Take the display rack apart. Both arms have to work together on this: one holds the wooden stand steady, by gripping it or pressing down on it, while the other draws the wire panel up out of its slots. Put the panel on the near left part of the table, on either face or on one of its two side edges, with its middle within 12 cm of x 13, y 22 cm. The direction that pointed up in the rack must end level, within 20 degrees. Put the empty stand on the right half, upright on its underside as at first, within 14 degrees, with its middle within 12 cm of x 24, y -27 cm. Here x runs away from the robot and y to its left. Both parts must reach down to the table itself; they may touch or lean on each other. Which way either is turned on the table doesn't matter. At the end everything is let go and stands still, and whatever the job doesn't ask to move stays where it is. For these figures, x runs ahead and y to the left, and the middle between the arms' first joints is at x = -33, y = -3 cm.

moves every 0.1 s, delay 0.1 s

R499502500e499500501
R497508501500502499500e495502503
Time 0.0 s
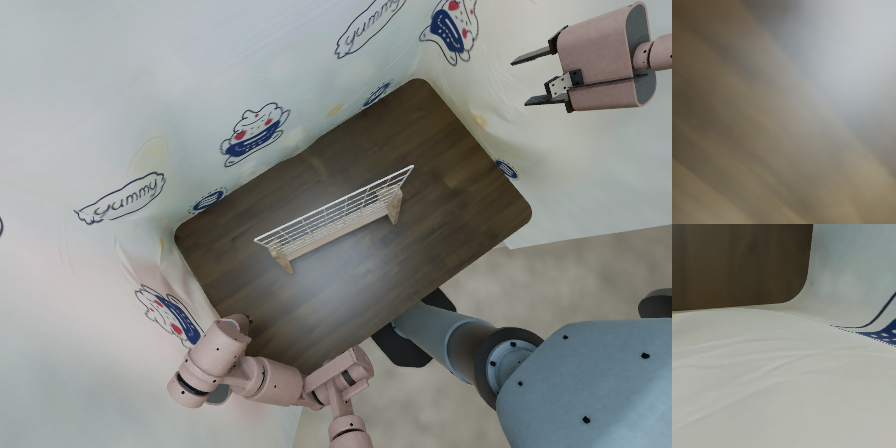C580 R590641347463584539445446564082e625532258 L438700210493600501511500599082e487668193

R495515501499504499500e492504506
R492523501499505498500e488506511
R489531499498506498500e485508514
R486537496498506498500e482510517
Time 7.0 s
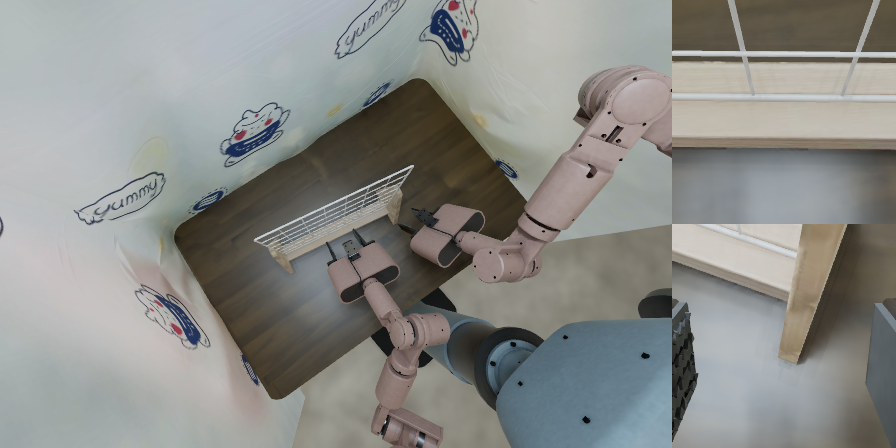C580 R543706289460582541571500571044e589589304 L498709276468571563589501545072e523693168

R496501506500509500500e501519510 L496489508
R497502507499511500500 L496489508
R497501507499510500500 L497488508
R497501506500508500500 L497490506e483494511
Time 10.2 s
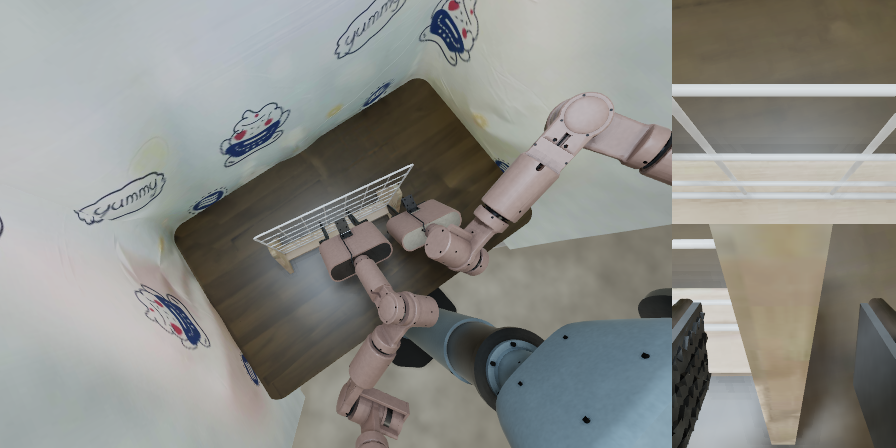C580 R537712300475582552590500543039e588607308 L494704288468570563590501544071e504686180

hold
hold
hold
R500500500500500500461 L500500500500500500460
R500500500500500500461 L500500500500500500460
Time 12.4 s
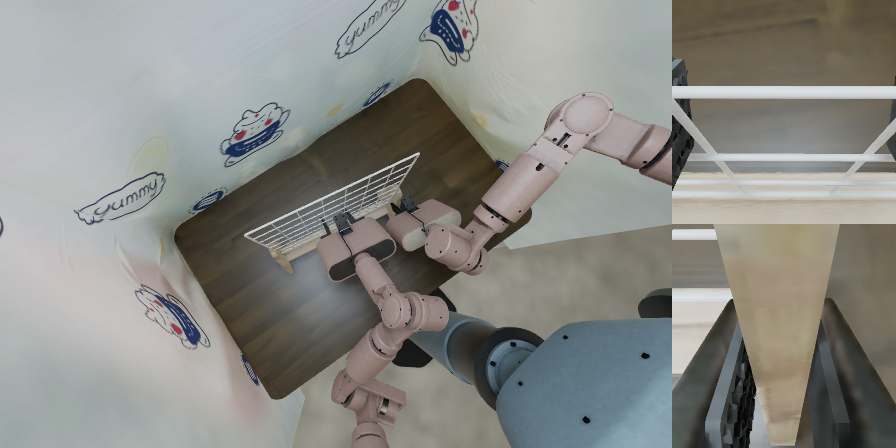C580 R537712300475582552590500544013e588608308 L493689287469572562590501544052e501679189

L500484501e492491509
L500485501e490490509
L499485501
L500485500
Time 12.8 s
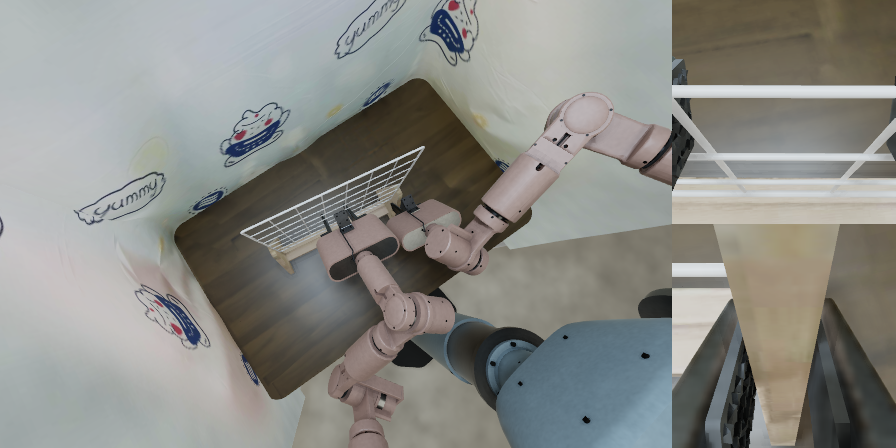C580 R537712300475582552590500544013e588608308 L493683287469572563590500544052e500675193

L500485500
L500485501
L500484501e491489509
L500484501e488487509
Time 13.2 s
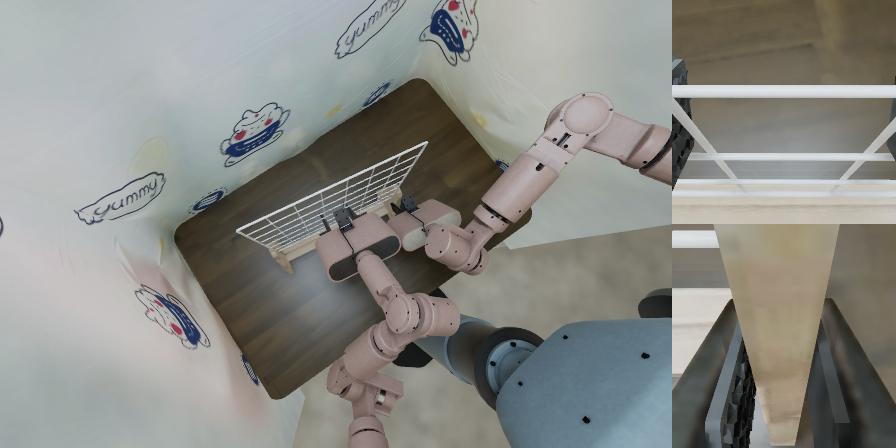C580 R537712300475582552590500544013e588608308 L493677287469572562590501544052e499672196

L499484501
L499485500
L500486500
L500485501
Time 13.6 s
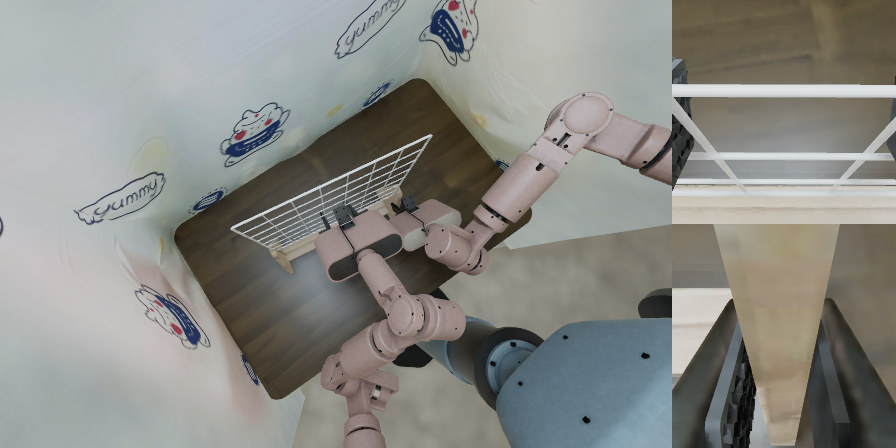C580 R537712300475582552590500544013e588608308 L493671287469572562590501544052e496667200

L500485501e490486508
L500485500e487485508
L500483501
L499484501
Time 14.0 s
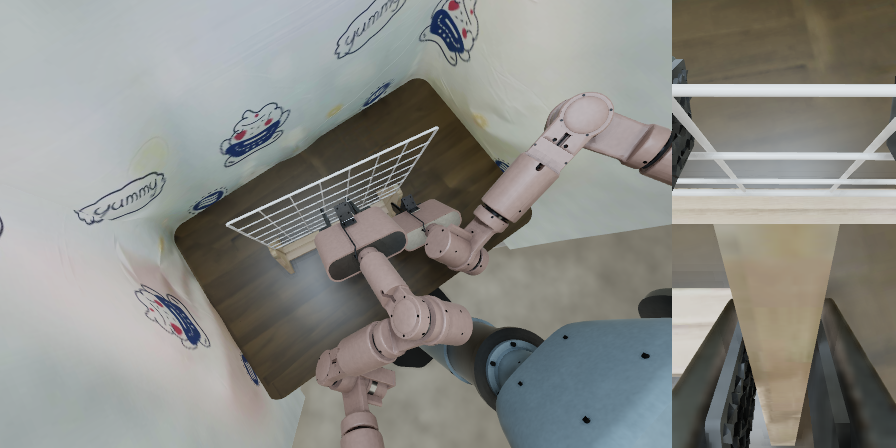C580 R538712300475582552590500543013e588608308 L494665287469572563590500544052e494662203

L500484501
L500484500
L500485500e489485506
R500494500 L501486500e487484506
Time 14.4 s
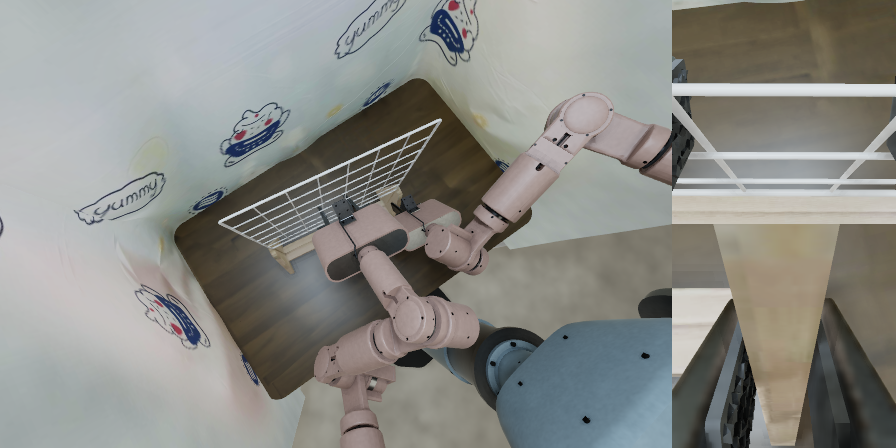C580 R537712300475582552590500544013e588607308 L493659287469571563590500544052e493658206

R500488500 L500484501
R500486501 L499485501
R499485501 L500485500
R499485501 L500485500e490483505
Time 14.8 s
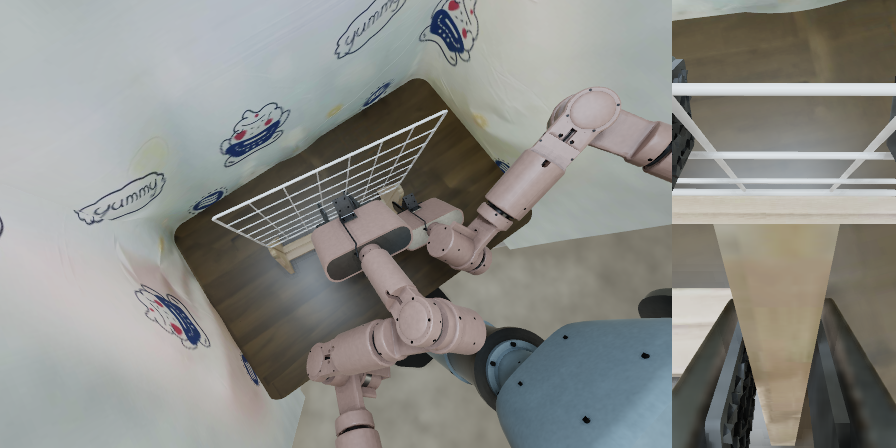C580 R538708300476582552590499544013e588605308 L493654287468571562590501544052e491652209

R499491500 L500490501e487486502
R499491500 L499489501
R500488500 L499487500
R500485501 L500485500
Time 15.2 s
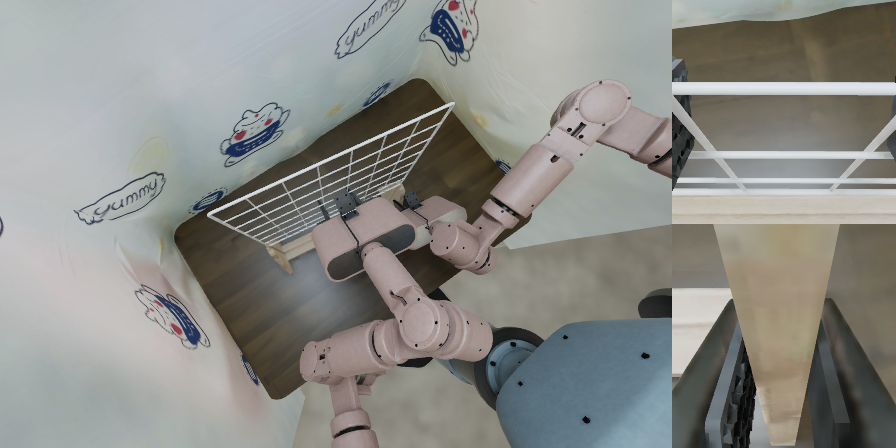C580 R538704300476582552590499544013e589601309 L493649287469571563590501544052e488647211

R500485501e502480498 L500484500e491482504
R499485500e502479497 L500484500e488480503
R499490501 L500489501
R499497500 L499497500
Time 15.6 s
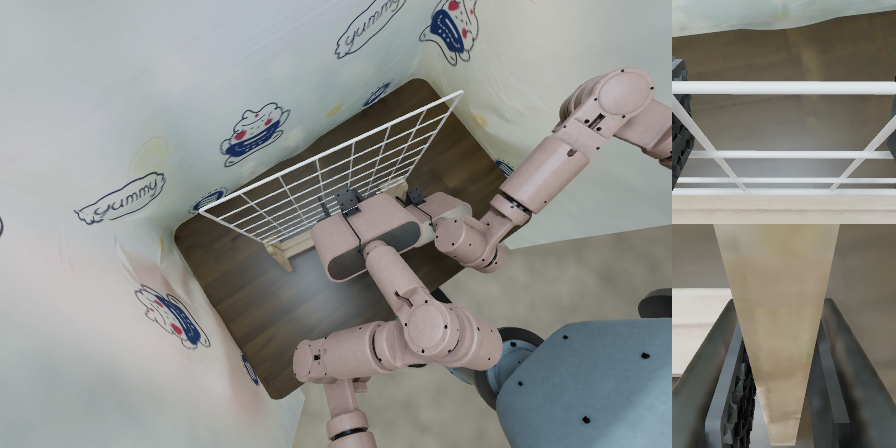C580 R538698301476582552590499543013e590595308 L494643287469571563590500544052e486641213

hold
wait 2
R503501501e501497500
R511503503499502498490e501489497
R523505507499505496490e501479493
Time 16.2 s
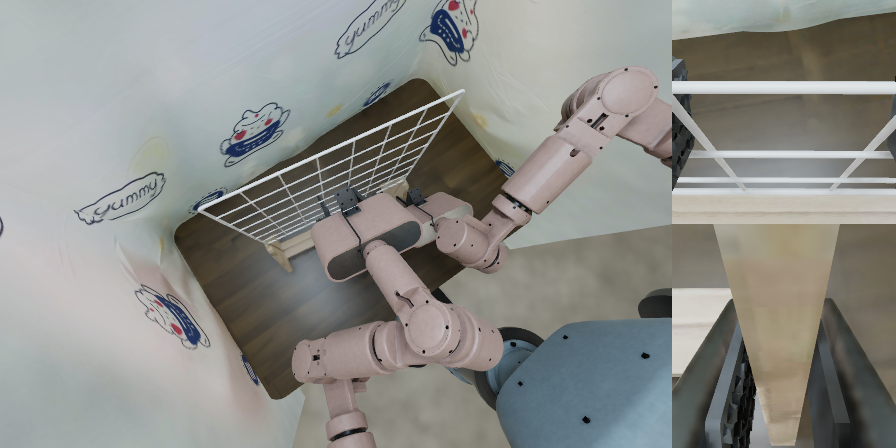C580 R539698300476582552590499543013e590593308 L494643287469571563590500544052e486640213

R534506513499509495490e501472488
R541504520500513495490e502466484
R545501527501517496490e504464481
R547496532502521498490e505464479
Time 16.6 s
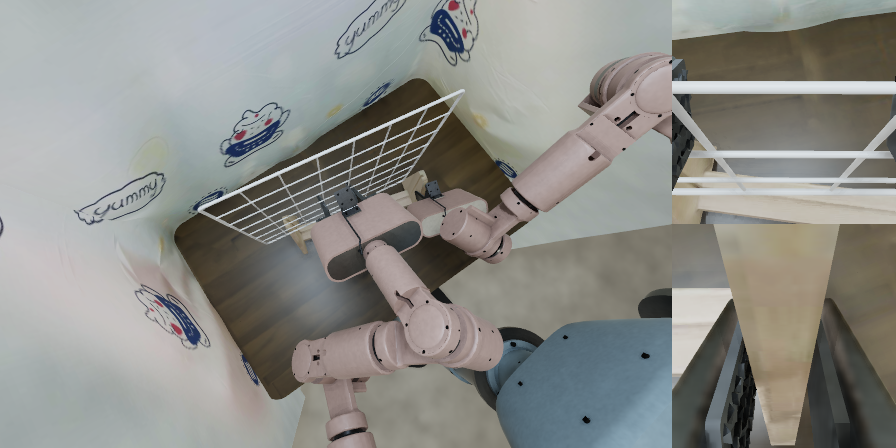C580 R554701306491585552596494528013e591582303 L494643287469571563590500544052e486640213

R544491534503523501490e507465479
R537488534503523504490e508469480
R529487531503521505490e508474482
R520488524503517505490e506481486
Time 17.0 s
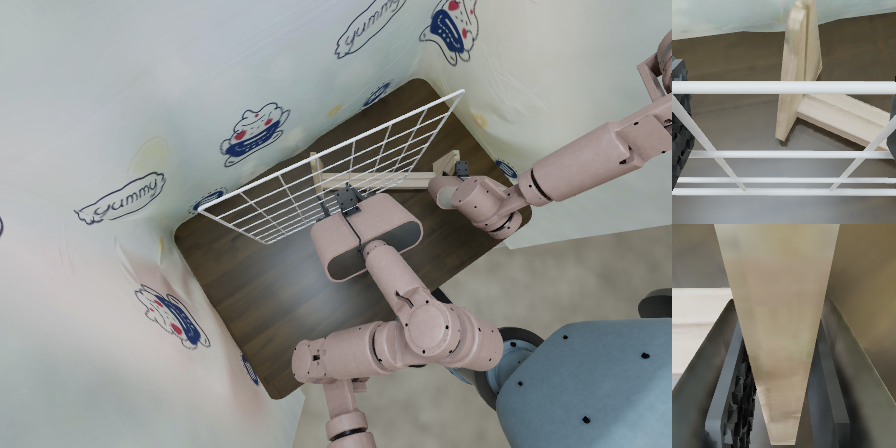C580 R572698318506583555600496495013e593569295 L494643287469571563590500544052e486640213

R512491516503510503490e504489491
R504496506501503501490e502495496
hold
hold
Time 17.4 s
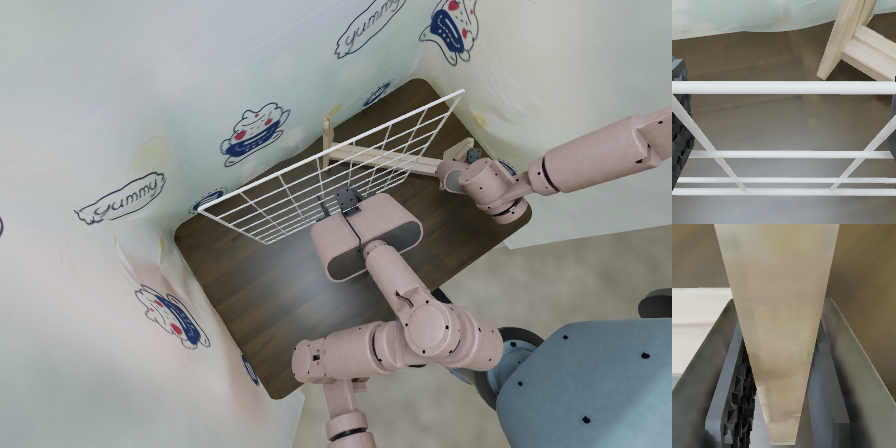C580 R576695324510582556598500483013e595564292 L494643287469571563590500544052e486640213

hold
hold
L497505500499498498490e499502499
L488520500496494493490e497506496
L477540499491489487490e494512492
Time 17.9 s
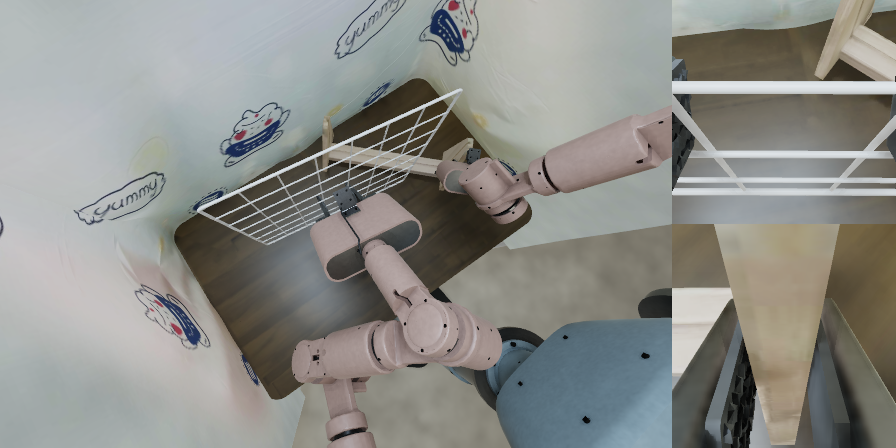C580 R576695323510582556598500483013e595564292 L493644288470573562589499545052e485641212

L469560494487484480490e492517488
L468577487484480473490e491522484
L471590478482477468490e491525481
L479597469480474464490e492527478
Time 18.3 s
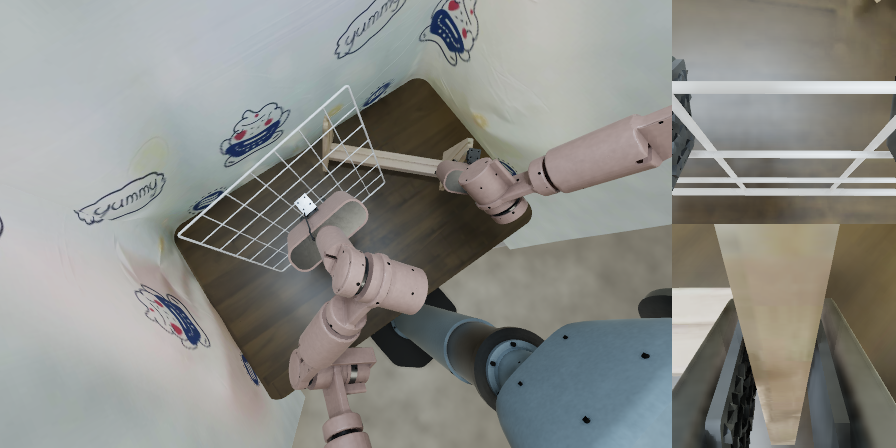C580 R576695323510582556598500483013e595564292 L481671284484590540571483568052e482648207

L490597462480472461490e493527477
L504591459481470459490e494528475
L515581458482470460490e496526475
L522567462484472462490e498524476
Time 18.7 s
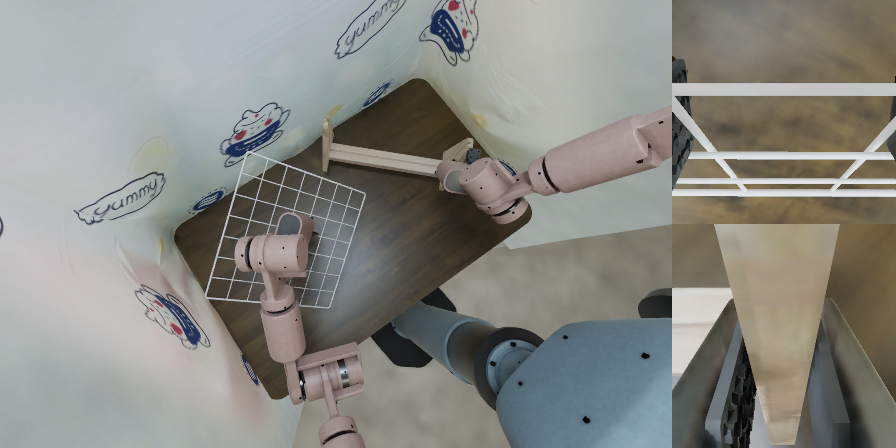C580 R576695323510582556598500483013e595564292 L479710269528595515523478595052e480659198

L525552468486474466490e499521478
L523537475489477471490e500518481
L519524483492483478490e500513485
L511513491495490487490e500507491
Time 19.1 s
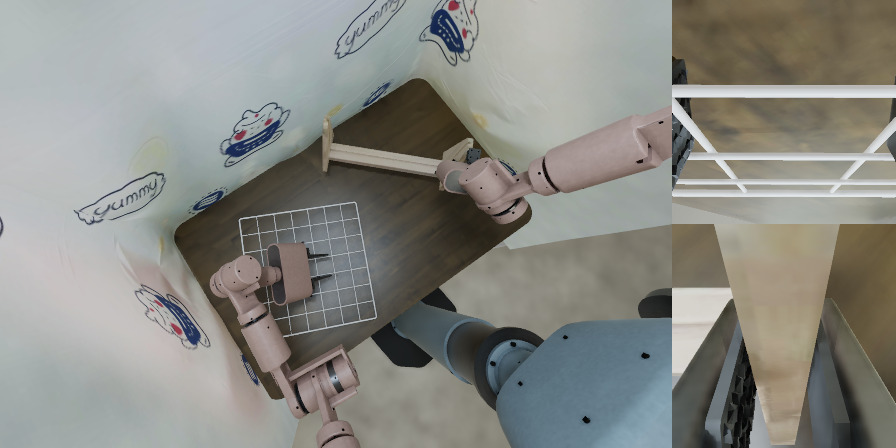C580 R576695323510582556598500483013e595564292 L489730257564575516481496598052e479667189

L503505497499496496490e500503497
hold
hold
hold
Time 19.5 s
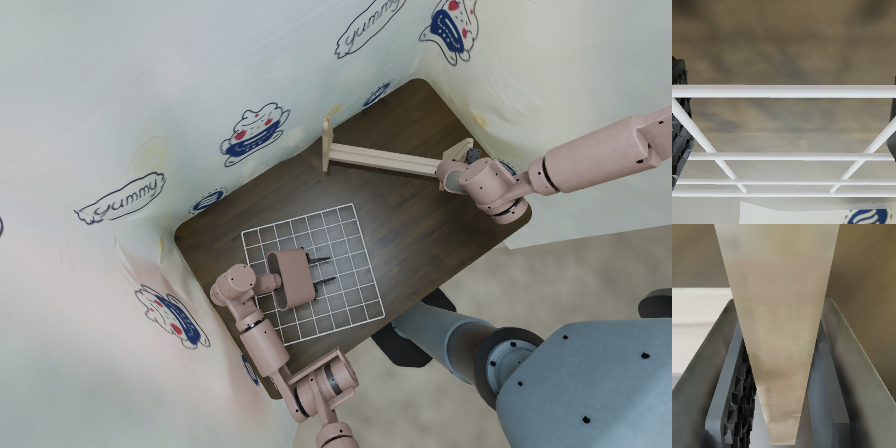C580 R576695323510582556598500483013e595564292 L490732255568571518474500597052e479669187

hold
R500506500 L501502500
R500512501 L501503500
R500514500 L500504499
R500513499e496515513 L500504499
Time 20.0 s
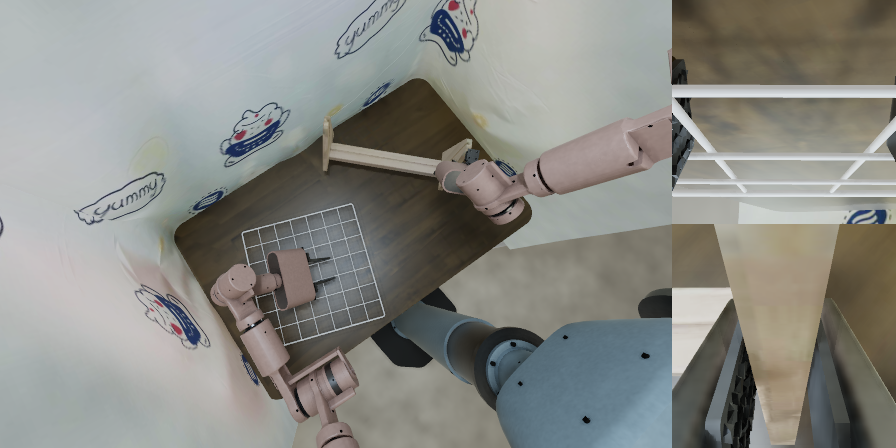C580 R576698324510582556598500482013e594566292 L491733255568571518474500597052e479669187

R500512500e498516516 L500504500
R501513498 L500503500e493498497
R501510499 L500502500e492498497
R500508499 L499503499
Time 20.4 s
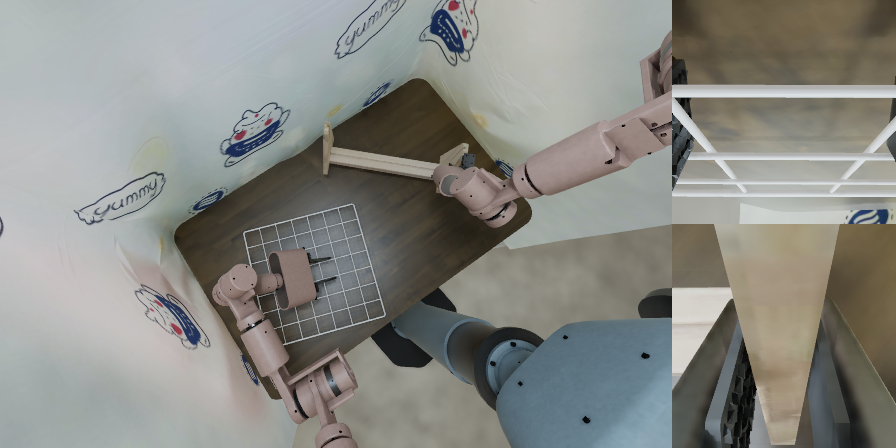C580 R576703324510582556598500483013e592572296 L491734255568571518474500597052e478669186

R500508500e499511511 L499503500
R500507500e500512514 L500502500
R501508499 L500502500
R500507499
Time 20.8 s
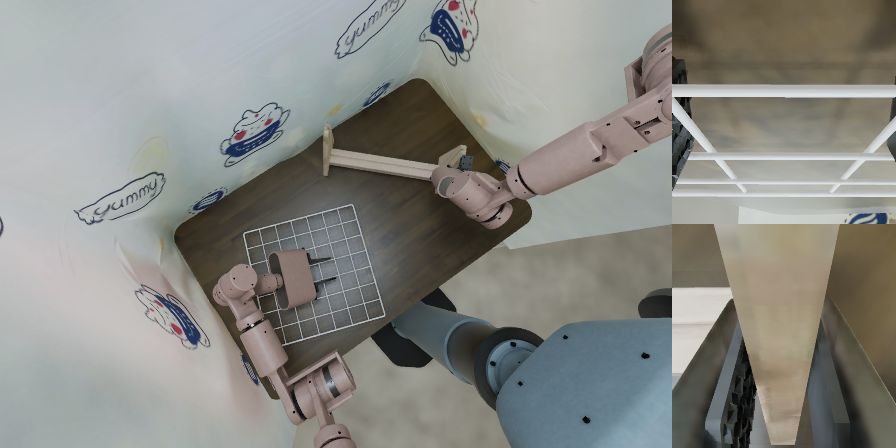C580 R576706324510582556599500483013e591575298 L491735255568571518474500597052e477669186

R500506500 L500502500e494498498
R500505500e501509510 Le493498498
R500504500e502510512 L499502499
R501505499
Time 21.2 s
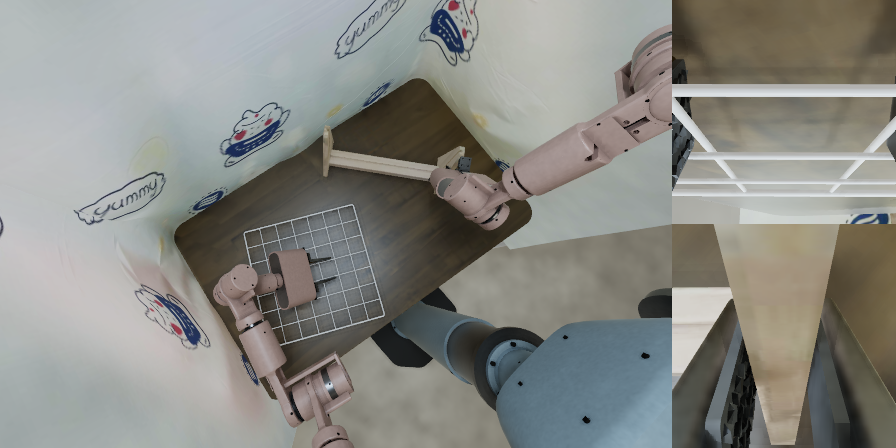C580 R576708324510582556599500483013e591578300 L491736255568571518474500597052e476669185

R500504500 L500501500
R500503500
R500503500e502508509 L500501500
R500503500e502509511
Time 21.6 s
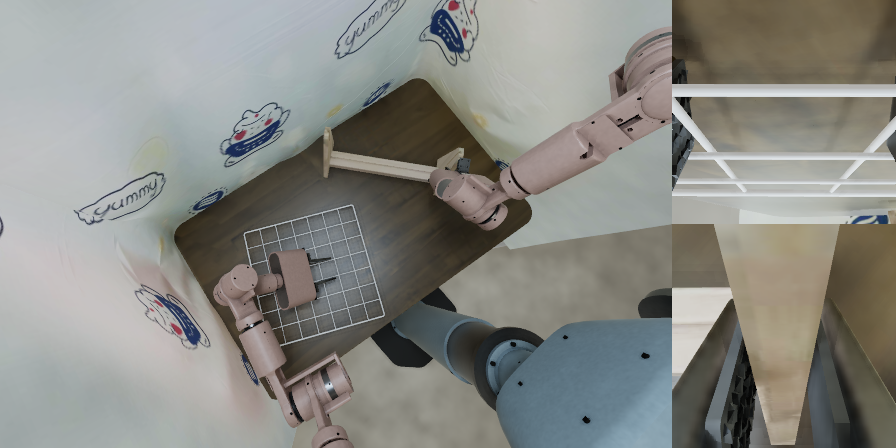C580 R576709324510582556599500483013e591580302 L491736255568571518474500597052e476669185

R501504499
R500503500 L500501500e494497499
R500502500 Le494497498
R500502500e502508508 L500502499
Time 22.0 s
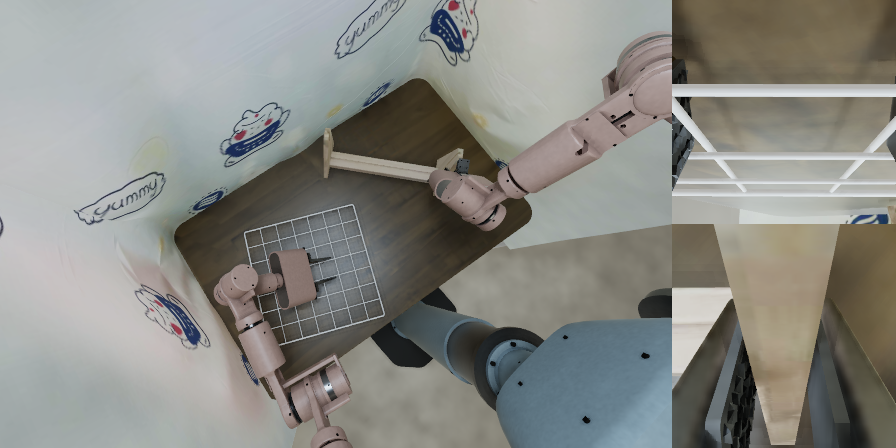C580 R576711323510582556599500483013e592583305 L491736255568571518474499597052e475669185

R500503500e503509510
R501504499
R500503499 L500501500
R500502500
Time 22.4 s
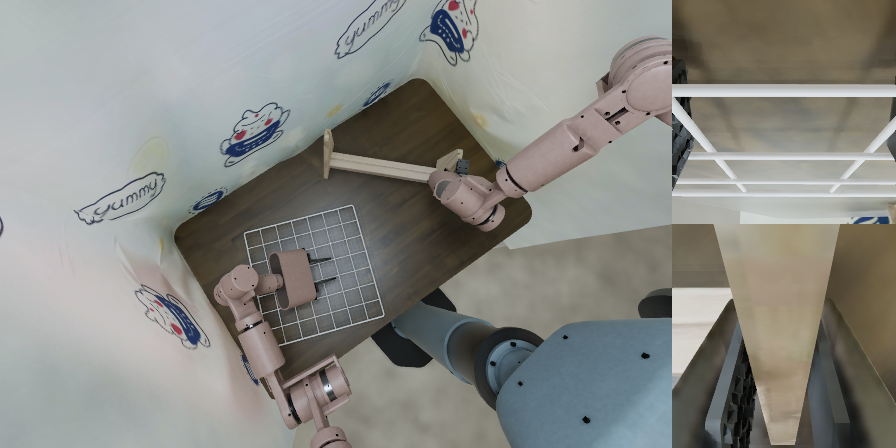C580 R576712324510582556599500483013e592585307 L491736255568571518474500597052e475669184

R500502500e502507508
Re503507508 Le495497500
Le495497500
hold
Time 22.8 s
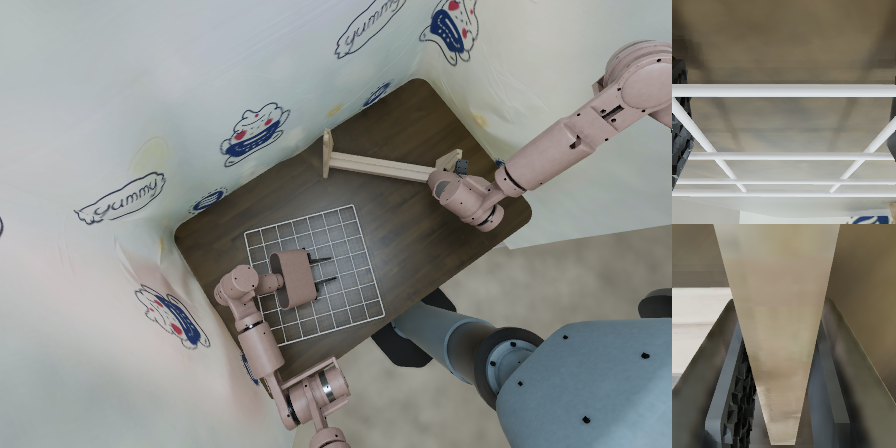C580 R576712324510582556599500483013e592587308 L491737255568571518474500597052e474669184

hold
hold
hold
hold
hold
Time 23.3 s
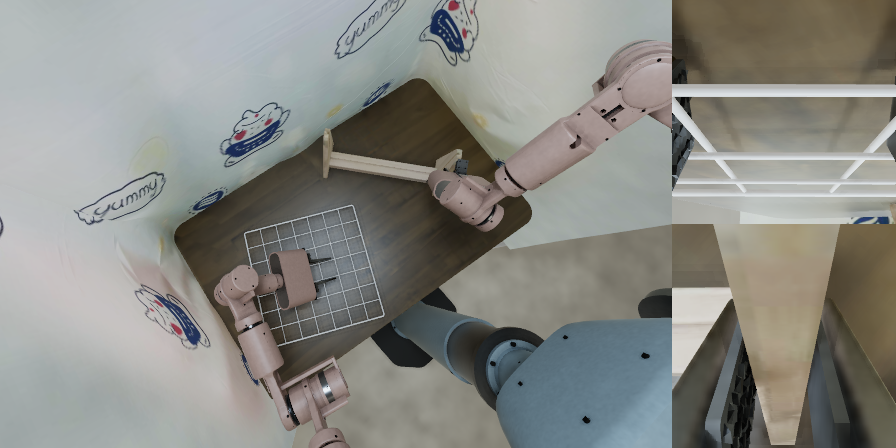C580 R576712324510582556599500483013e593587309 L491737255568571518474500597052e474669184

R500500500500500500525 L500501500499500500515
R500500500500500500525 L500500500500500500515
R500500500500500500511 L500499501500500500508
hold
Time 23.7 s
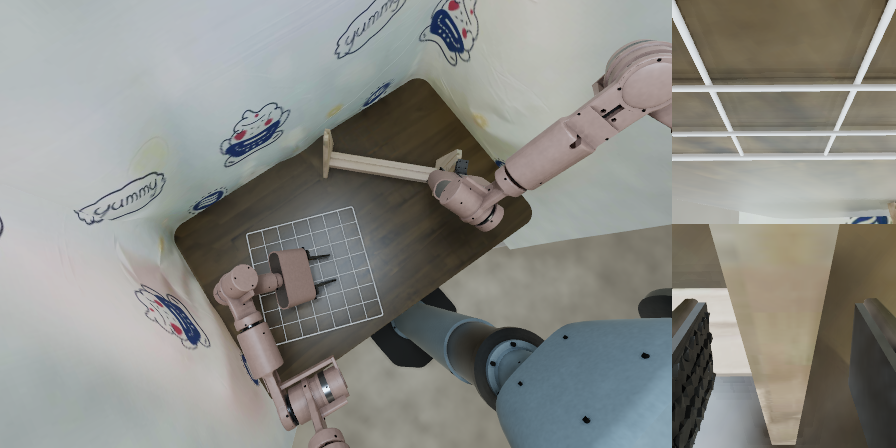C580 R576712324510582556598500482036e593587309 L491736256568571519474499597067e474668184

hold
hold
R500495497 L498495499
R499490494 L496490499
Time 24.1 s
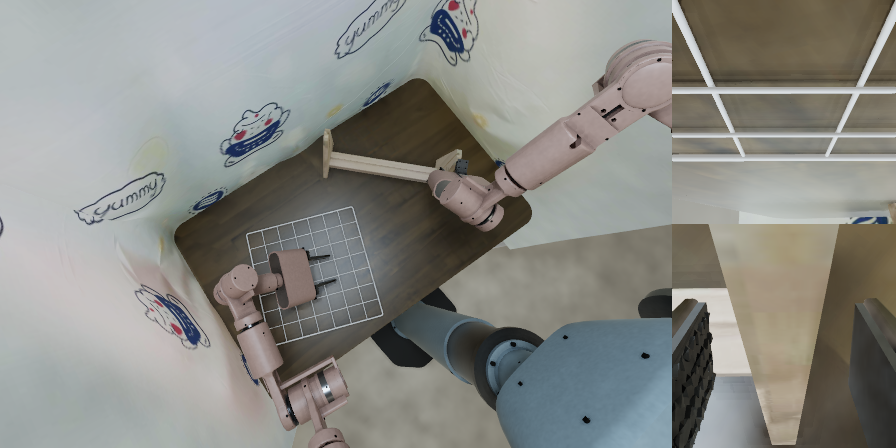C580 R575712324510582556598500482036e593586308 L491736255568571518474500597066e474668184

R498488493 L494487499
R498488493 L494487499
R498487493e503497503 L494487499
R498487493e503498505 L494488498
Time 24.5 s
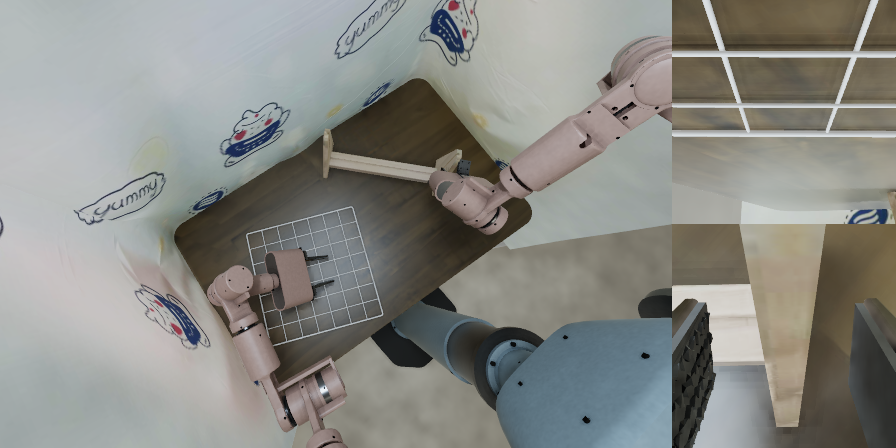C580 R575707321510582556598501482036e593583308 L489731255568571518475500597066e472667183

R499489491 L494488499
R499488492 L495487499
R499492495 L496491499
R499497498 L498497500
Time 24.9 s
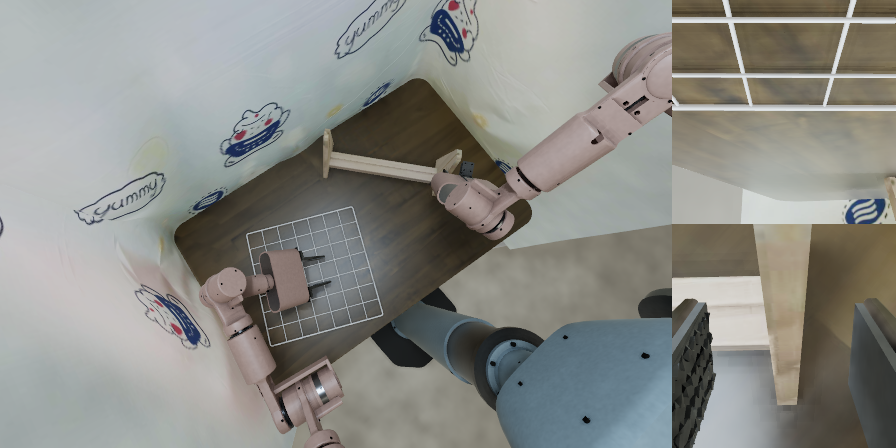C580 R574702318510582556598501481036e594581308 L487726254568571518475500597066e471667183

hold
hold
hold
hold
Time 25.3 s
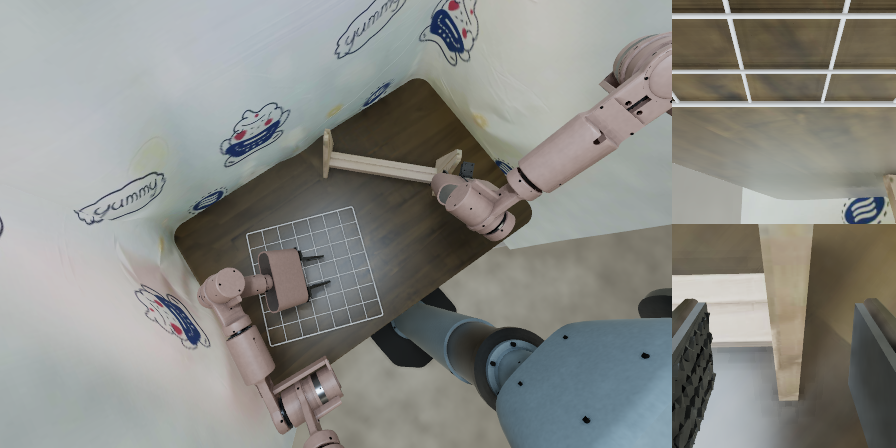C580 R574702318510582556598501481036e594581308 L486726254568571518475500597066e471666183

hold
hold
hold
hold
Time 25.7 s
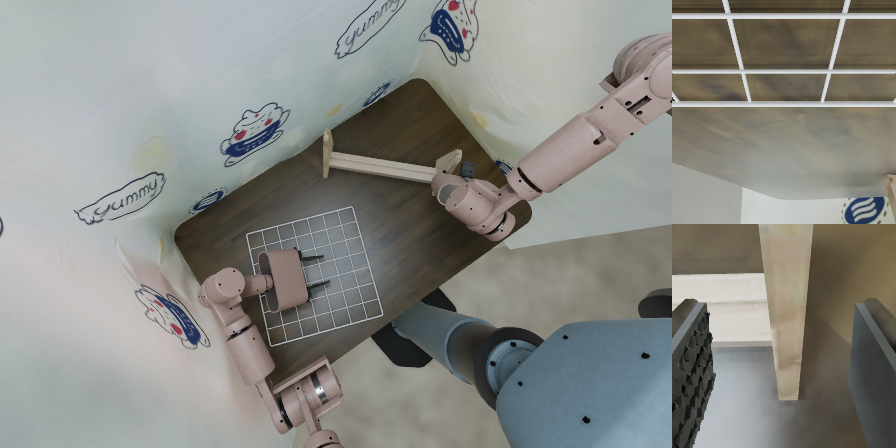C580 R574702318510582556598501481036e594581308 L486726254568571518475500597066e471666183

hold
hold
hold
hold
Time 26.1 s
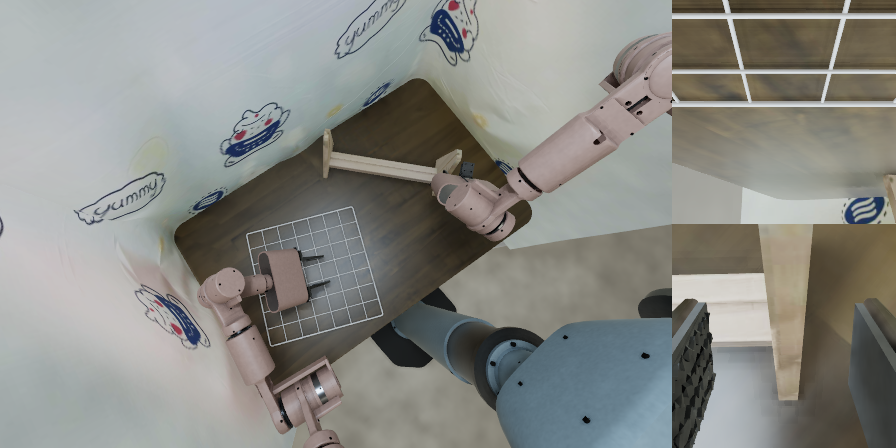C580 R574702318510582556598501481036e594581308 L486726254568571518475500597066e471666183

done
